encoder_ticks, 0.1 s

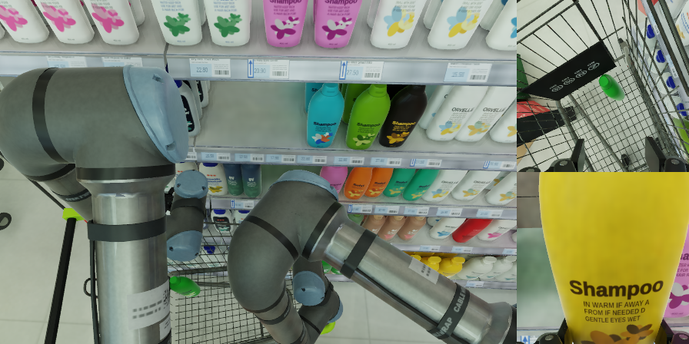R joints -34 -182 -107 74 40 29, 559 -89 -238, 93 -1 -37, -1 -100 -1, 70. L joints -87 -143 -126 -7 103 -68, 419 257 -248, -12 22 -97, 93 -32 -19, 56. Camera 72 1 749, 52 5 -85, 5 -100 -2
1659,-20,826,2885,2499,2381,70,1060,416,616,1970,3221,1276,56

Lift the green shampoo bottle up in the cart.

1659,-20,826,2885,2499,2381,30,1065,291,645,2027,3233,1233,57
